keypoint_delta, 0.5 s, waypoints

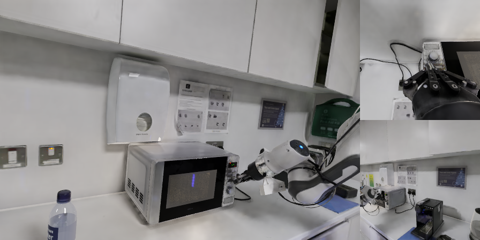R 293 336 906, -39 66 64, -86 -1 -51, 0. Camera 469, 1 9 100, 100 -10 0

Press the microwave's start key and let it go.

R502502493500500500500500500
